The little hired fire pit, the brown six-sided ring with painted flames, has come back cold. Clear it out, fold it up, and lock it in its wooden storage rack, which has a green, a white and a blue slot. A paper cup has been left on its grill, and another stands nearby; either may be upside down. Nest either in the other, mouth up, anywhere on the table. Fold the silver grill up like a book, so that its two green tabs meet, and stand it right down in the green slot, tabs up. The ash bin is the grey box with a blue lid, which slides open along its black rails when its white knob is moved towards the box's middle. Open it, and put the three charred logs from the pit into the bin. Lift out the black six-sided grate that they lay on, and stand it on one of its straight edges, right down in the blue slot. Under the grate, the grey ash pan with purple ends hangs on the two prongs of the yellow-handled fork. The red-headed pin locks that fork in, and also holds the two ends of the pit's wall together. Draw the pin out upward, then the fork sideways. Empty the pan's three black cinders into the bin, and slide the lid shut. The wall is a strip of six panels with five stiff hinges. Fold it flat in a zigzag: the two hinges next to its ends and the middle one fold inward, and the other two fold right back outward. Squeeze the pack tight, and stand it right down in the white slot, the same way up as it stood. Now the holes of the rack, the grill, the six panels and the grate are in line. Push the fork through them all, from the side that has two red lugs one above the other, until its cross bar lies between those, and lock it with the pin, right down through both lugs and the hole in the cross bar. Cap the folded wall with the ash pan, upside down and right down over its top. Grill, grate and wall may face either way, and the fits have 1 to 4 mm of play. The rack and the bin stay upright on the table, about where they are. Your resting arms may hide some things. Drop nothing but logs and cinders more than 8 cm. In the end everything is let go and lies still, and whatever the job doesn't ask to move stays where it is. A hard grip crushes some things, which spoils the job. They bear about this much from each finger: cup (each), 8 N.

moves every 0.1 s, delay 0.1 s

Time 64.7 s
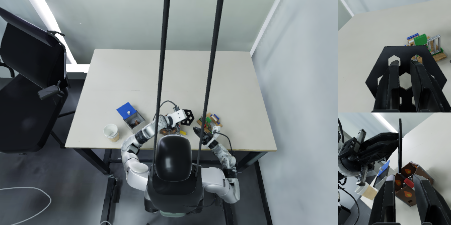C559 R536722360432497573550572549018e572726283 L532715374582533546536532412012e459714330

hold
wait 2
R492501507501501501500
R484502513501502502500
R480503519501504502500
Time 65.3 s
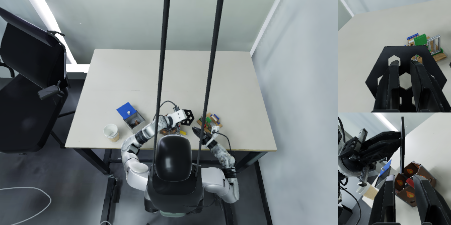C559 R534722361432495573548572550018e571727284 L532715374582533546536532412012e459714330

R479505520501504501500
R482504517500503500500
R486504514
R493503508
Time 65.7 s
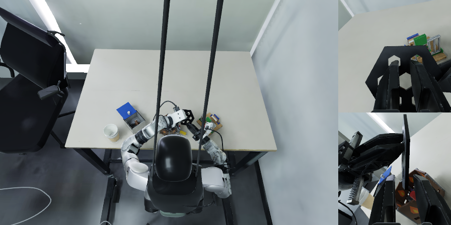C559 R527723367434492575548573549018e565730289 L532715374582533546536532412012e459714330

R497502504
R499501502500500499482
R499501502501500499482
R499501501501500499494
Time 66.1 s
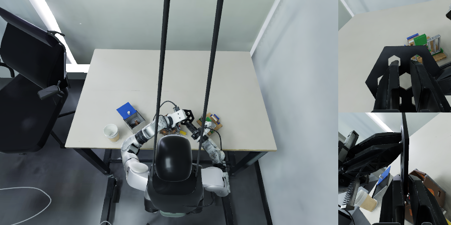C559 R526723369434493575548573549005e565731291 L532715374582533546536532412012e459714330

hold
hold
hold
L500500500500500500514
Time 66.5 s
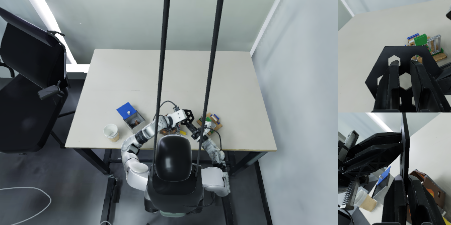C559 R526723369434493575548573549003e565731291 L532715374582533546536533413012e459714330

L500500500500500500509
L500500500500500500506
hold
hold
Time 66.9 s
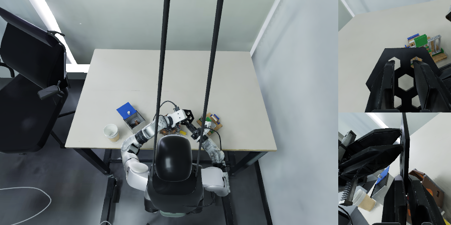C559 R526724369435494575549572549003e564731291 L532715374582533546536533413020e458714330

hold
L493494494
L486487488
L477483482
L471484480
L475486482
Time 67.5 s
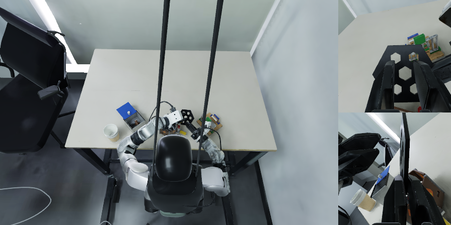C559 R526724369434494575549572549003e564731291 L525711371582533547537534413020e454713328

L483488485
L491494493
L496499497
L498502499
